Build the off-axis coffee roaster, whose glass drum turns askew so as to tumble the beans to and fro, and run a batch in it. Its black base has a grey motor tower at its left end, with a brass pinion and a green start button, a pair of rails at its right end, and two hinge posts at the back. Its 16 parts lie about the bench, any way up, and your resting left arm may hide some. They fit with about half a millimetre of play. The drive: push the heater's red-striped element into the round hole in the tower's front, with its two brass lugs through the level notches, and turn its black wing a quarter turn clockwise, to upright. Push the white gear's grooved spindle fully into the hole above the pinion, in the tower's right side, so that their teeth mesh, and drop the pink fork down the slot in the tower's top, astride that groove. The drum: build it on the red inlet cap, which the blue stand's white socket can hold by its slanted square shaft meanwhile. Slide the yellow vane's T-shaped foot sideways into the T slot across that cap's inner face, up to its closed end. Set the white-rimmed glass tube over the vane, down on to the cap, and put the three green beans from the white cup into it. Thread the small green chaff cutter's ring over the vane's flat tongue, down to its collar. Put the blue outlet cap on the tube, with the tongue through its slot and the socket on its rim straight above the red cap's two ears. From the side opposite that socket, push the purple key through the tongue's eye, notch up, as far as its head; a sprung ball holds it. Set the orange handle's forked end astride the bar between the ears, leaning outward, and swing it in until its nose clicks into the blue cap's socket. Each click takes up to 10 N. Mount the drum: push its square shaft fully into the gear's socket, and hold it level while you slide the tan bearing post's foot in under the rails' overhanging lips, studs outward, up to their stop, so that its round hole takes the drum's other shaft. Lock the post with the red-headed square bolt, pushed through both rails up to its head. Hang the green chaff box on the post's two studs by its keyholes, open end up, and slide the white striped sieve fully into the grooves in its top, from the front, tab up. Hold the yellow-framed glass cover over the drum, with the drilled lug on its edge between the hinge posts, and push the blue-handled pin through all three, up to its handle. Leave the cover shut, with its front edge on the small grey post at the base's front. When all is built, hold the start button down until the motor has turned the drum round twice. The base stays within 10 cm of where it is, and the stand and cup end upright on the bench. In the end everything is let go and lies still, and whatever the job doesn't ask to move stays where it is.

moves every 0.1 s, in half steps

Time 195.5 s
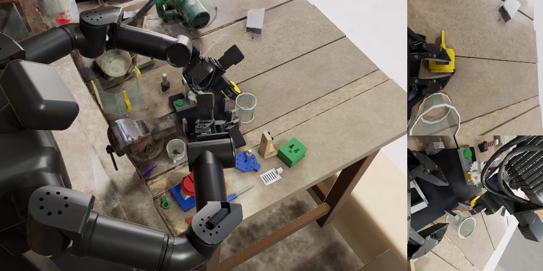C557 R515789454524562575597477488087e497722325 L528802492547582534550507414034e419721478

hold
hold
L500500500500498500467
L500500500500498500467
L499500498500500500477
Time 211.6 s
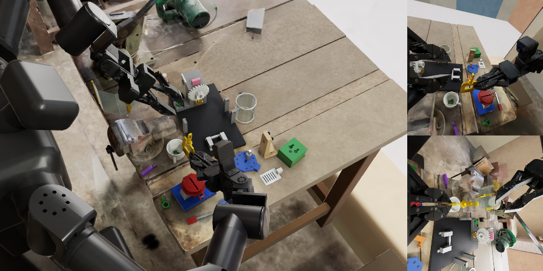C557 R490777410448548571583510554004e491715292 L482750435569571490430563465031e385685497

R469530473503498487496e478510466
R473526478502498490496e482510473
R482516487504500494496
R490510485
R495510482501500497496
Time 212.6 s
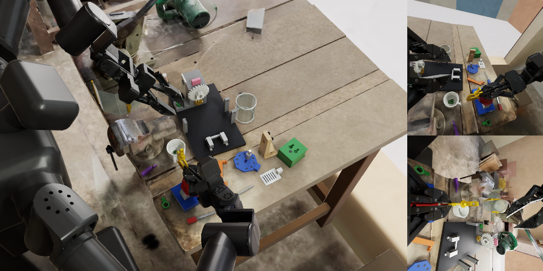C557 R487782403453551572584500555004e486715284 L482750435569571490430563465031e385685497

R496506493
R496506496
R496506497
R496506497
R496506497
R495506498
R495506498
R496504497
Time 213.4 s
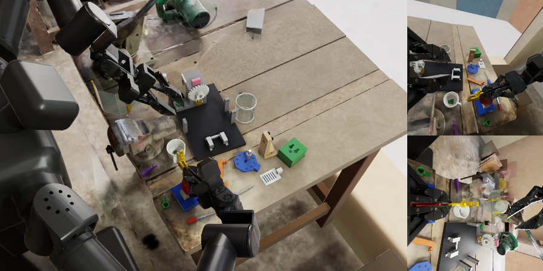C557 R487782402453551572583500555004e486715284 L482750435569571490430563465031e385685497

R497504499
R497504499
R497502499
R496502500
R497502499
R497502499
R497502499
R497502499
R497502499
R496504497500502500496
R498506496
R501504493
R502502495
R504502496
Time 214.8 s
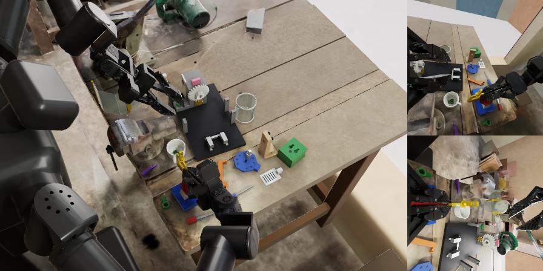C557 R487783401453551572584500555004e485715283 L482750435569571490430563465031e385685497

R504504496
R504502496
R502502495
R502502495
R500500496
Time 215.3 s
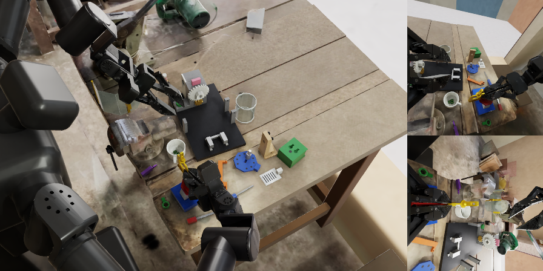C557 R487783400453551572584499555004e485715283 L482750435569571490430563465031e385685497

R503502496
R503502496
R505502493
R508502489
R507504492
R508504494
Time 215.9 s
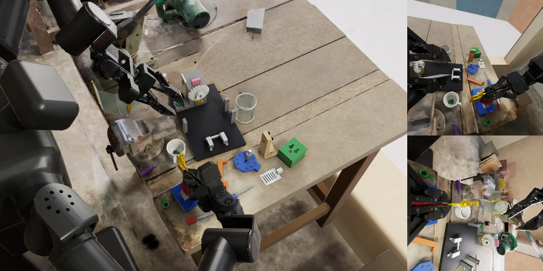C557 R487783400452550572583499555004e485715283 L482750435569571490430563465031e385685497

R508504494
R508504494
R508504494
R508504494
R506504495
R506506495
R505504497
R505504497
R505504497
R505504497
R505504497
R505504497
R505504497
R504504498
R504504498
R504504498
R504504498
R504504498
R504504498
R504504498
R504504498
R503502501
R500502504499502503496
R499500507500502504496
R497498508503500505496
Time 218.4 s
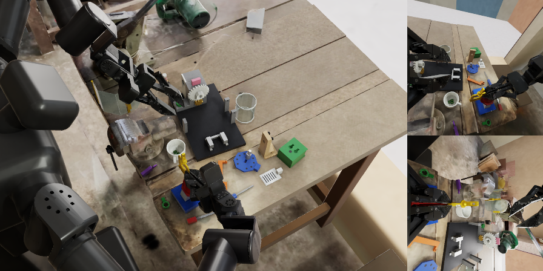C557 R488783400453550573584501554004e485715283 L482750435569571490430563465031e385685497

R496498506
R495496503
R496496502
R498498501
hold
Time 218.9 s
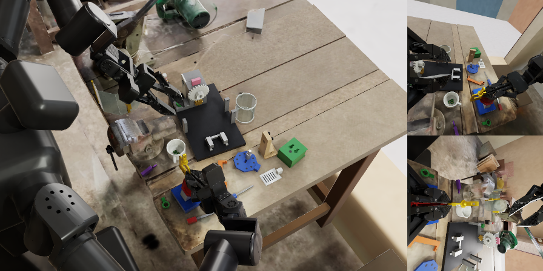C557 R489783399452549573584502554004e485716283 L482750435569571490430563465031e385685497

R496498502
R496498500
R497498499
hold
R496498502
R496498502
R498498501
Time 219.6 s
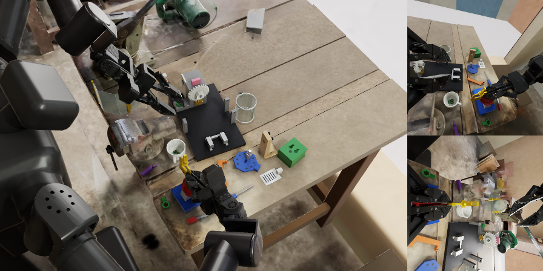C557 R489783399452549573584502554004e485716283 L482750435569571490430563465031e385685497

R499498498
R501498497
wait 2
R496498502
R496498502
R496498502
R496498502
R496498502
R497498504
R497498504
R497498504
R497498504
R496498502
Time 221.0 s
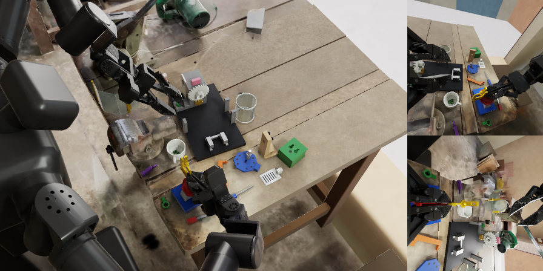C557 R489783398452549573584502554004e485716282 L482750435569571490430563465031e385685497

hold
hold
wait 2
R501500497497498499496
R503502492496496497496
R509500487
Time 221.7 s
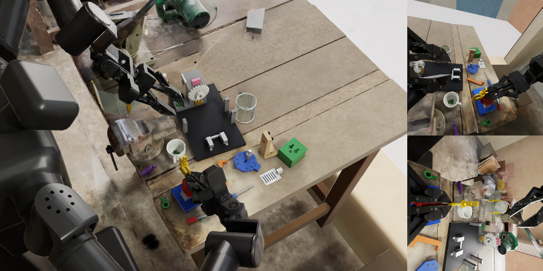C557 R489783397451550572583502556004e485715282 L482750435569571490430563465031e385685497

R513502482
R519502475
R521502471
R515502481
R512502485
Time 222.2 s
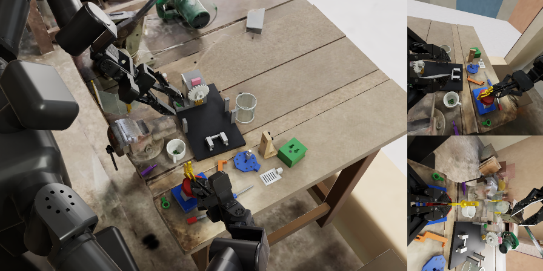C557 R493783393451550571583502556004e484715281 L482750435569571490430563465031e385685497

R512502483
R513502482
R508502489
R506502490
R509500487
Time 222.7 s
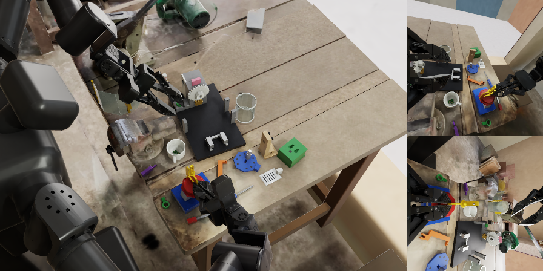C557 R494783390451550571583502556004e483714280 L482750435569571490430563465031e385685497

R509502487
R508502489
R508502489
R507502492
R504502496
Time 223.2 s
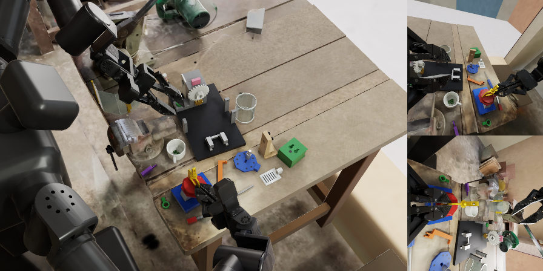C557 R496783388451550571583502556004e483714280 L482750435569571490430563465031e385685497

R503500496
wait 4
R501502497498500501516
R501502497498500501516
R503500501500500500514
R501498502502500499505
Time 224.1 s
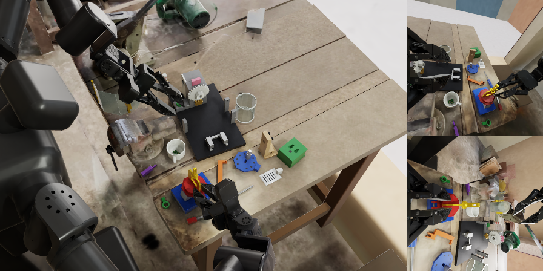C557 R496783387451550571583502556019e483714280 L482750435569571490430563465031e385686497

R499498503
hold
hold
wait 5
R508492489 L516510510492488497540
R515482477 L531520520484474495540
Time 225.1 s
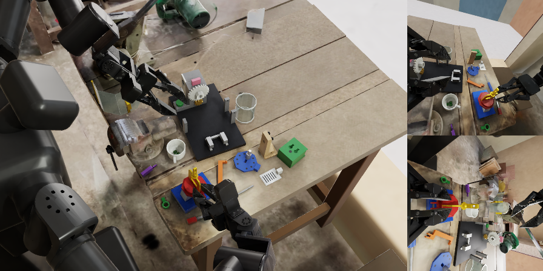C557 R496783386450550571582502557019e483714279 L485751436571570492434563458051e385687497

R538474487500512504500 L536530522480470497540
R555470506501522506500 L537530520480470497531
R553480534502526508500 L535530520480472497520
R545488553503530510500 L531528518482474496510
R528494546502522508500 L521522514487482497500
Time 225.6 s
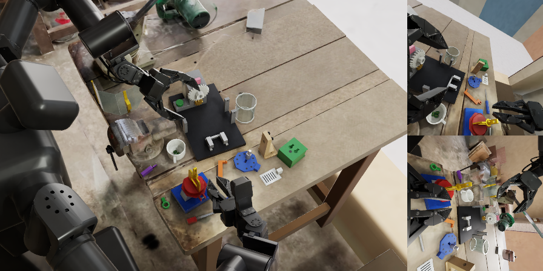C557 R507778392462546581592508538019e483713280 L493757442576565500451557434090e390695497

R524496548502520508500 L522522512487482500500
R532496560502526508500 L529520517485476496500
R522494552502520508500 L522520513487482497500e512534496
R523494549502520508500 L520524512487482500500e512536496
R532496560503526510500 L527524518485476496500
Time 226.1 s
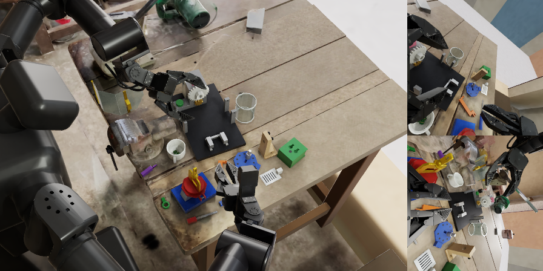C557 R515778405478542588597515517019e485715283 L500761447577563506466549420090e393702496

R521496550504520507500 L523520511487480497500
R521498550502520508500 L521522510486482498500
R532498558501528511500 L530520514485478496500
R522494552502520508500e506524521 L522522516488480499500
R518496549503520510500e505526522 L522522512487482497500
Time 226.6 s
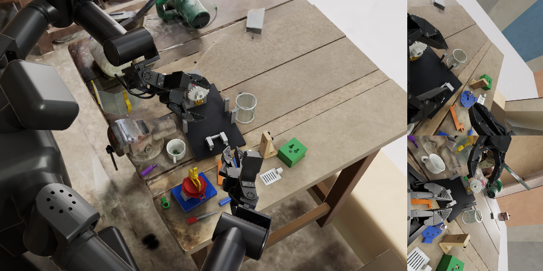C557 R522777419494540592597523497019e488719289 L506765451577562513483540410090e396708495

R532498558504528512500 L528520515484478495500
R521500550502520508500 L521522514487480497500
R507498523502508504500 L525524514486478498500
R504500504 L534526519482474496500
R504500498 L536530522480470497500
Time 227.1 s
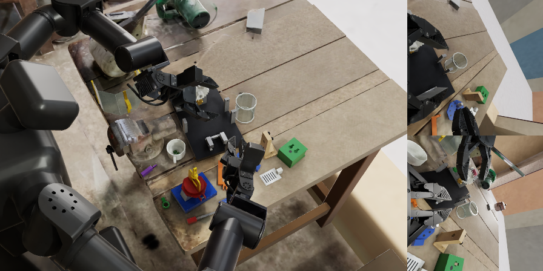C557 R525778426503538592595528486019e489722293 L514770456576561522506527404090e400715492

R504498500 L535532520480470497500
R503498501 L537530520479470495500e521550476
L534532519479470495500e521552471
L536536518478468496500
R503498501 L533534517480472497500
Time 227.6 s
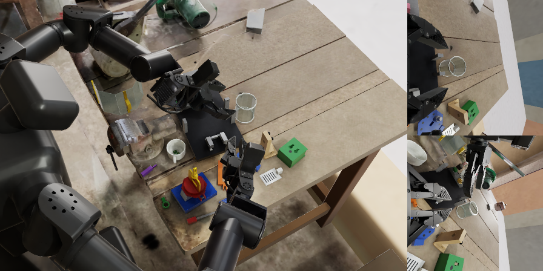C557 R525778426503538592595528486019e489722293 L524777462572562532534509406090e405725486

R503498501 L522522509488484499500
R504498498 L517518507493490499500
L520514508495492498500
L518516509496494500500
L514512506496494500500
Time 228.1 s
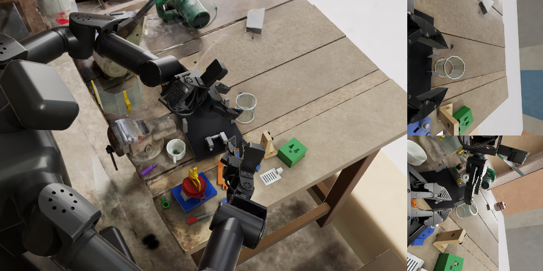C557 R525777426503538592595528486019e489722293 L528781465569563534542503409090e409728482

L513510504497494499500
L511510504497496499500
L511508504497496499500
L512508505
L511508504497498499500
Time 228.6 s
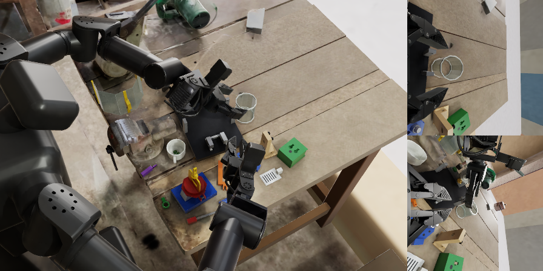C557 R525777426503538592595528486019e489722293 L531783466569564535545501411090e411730480

L505504502
hold
hold
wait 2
L516514510
L528528515
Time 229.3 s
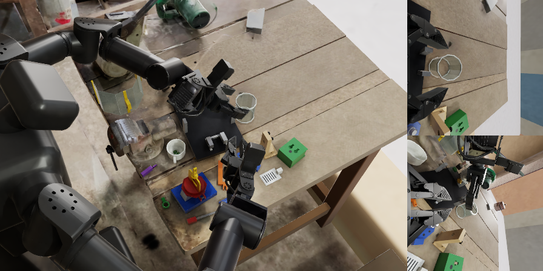C557 R526777426503538592595528486019e489722293 L533784467569564535545500411090e412730480

L522526513
L518520509
L518518509
L516516510
L513512507500498500500
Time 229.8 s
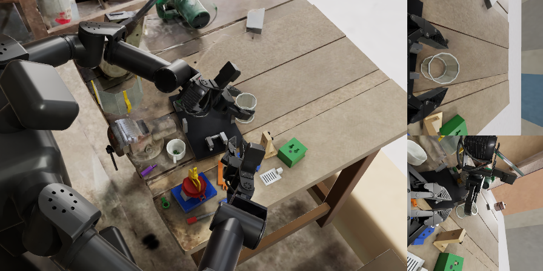C557 R526777426503538592595528486019e489722293 L538790470569564535545500411090e415731476

L509508504
L510508502
L509510504
L509510504
L509510504
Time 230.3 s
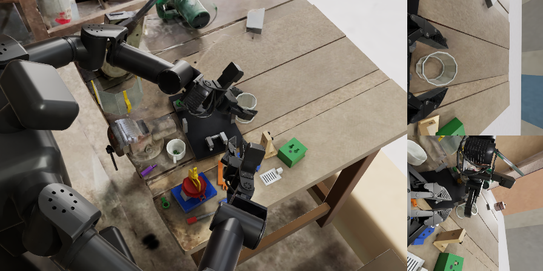C557 R526777426503538592595528486019e489722293 L540792471568564536546500411090e417731474

L505506502500500500460
L503502501500500500460
L502500499500500500460
L500500500500500500460
L500500500500500500460
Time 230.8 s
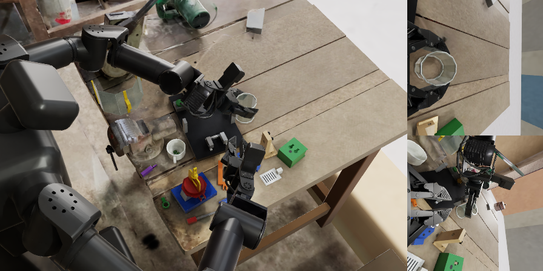C557 R526777426503538592595528486019e489722293 L541793472568564536547500412069e418731473

L500500500502502499460
hold
hold
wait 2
R494496479500490487500 L498486501
R486494455499480476500 L498470501
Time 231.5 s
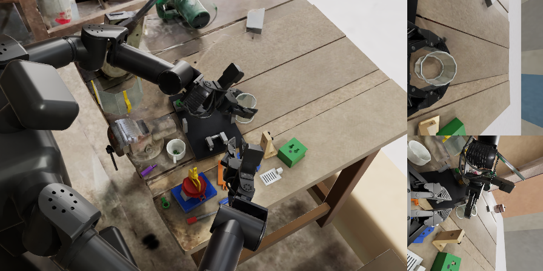C557 R525776423500538593597521491019e489721291 L540792471568564535546500411069e417731474

R485496443499480476500 L504440503
R484496446499480476500 L506418504
R489500465499488485500 L508436503
R491500473499490489500 L505440502
R485500470499486485500 L499434498
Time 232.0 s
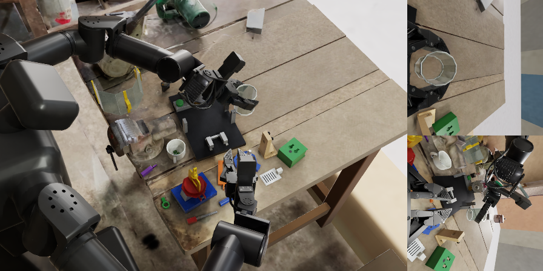C557 R522775414494539592600505504019e486718285 L540781471568564535546500411069e417726477

R487500462500486482500 L504412500499502498490
R488502477500492491500 L507440501
R487502471499488489500 L496448484501514497490e486492516
R481498458499480480500 L480452461500528500490e473490527
R493502463499488485500 L486460473499522498490
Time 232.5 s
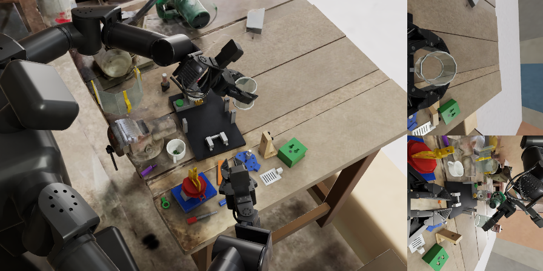C557 R520773404488540591598489518019e483715280 L538766466572565526534500406069e414721482

R492502462498488483500 L485472474501522497490
R482500451499480476500 L478478457501532497490
R485498440498480474500 L471478452499538498490
R485500440499480476500 L471478456500536500490
R485498443501478475500 L474478457502536499490
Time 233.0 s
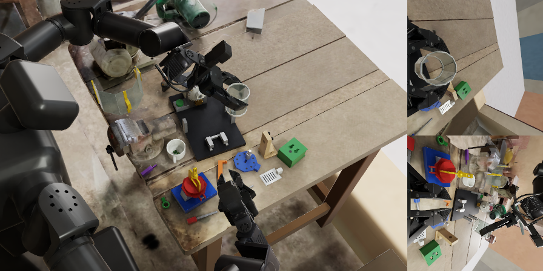C557 R516772391481543588588467535019e479712275 L532763453576565502504499400069e408717487

R485500443498478474500 L474478453501536497490
R486500442498480474500 L473478455501536497490
R487496444500480473500 L472478454502536499490
R486496442500480473500 L472478454502536499490e490490507
R487494444500478473500 L474478453501536497490e492492506
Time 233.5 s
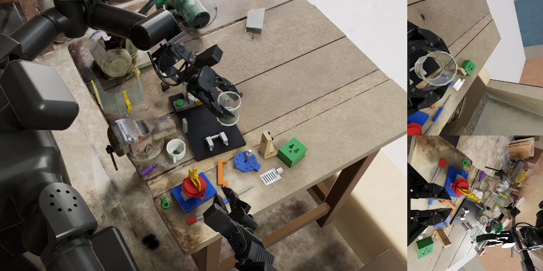C557 R512771377475550583568448551019e476709271 L524759440573564476469499405069e404713491

R494496465499488485500 L475480450499536498490
R502498490 L473482451500536500490
L474478453502536499490
L473480451502536499490
L473480451499536498490
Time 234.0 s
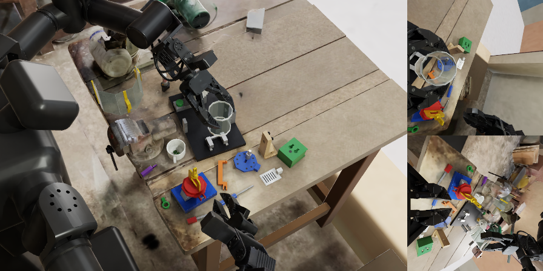C557 R511770374475551582565445553019e475708270 L516756426560564452439498421069e404710491

L474478448499536498490
L474480448502536499490
L475480446501538497490e518496491
L476480447499538498490e520498490
L475482446497536499490
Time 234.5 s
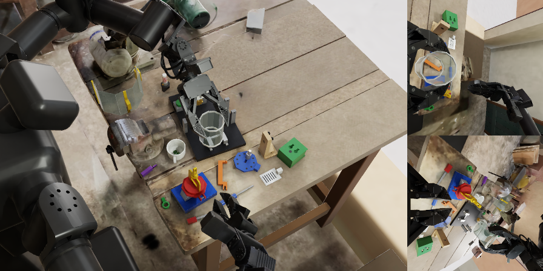C557 R511770374475551582565445553019e475708270 L509752414542564436417498444069e406708490

L474484448500536500490
L474482448502538499490
L476480447501538497490
L475482446499536498490
L476484447499536498490
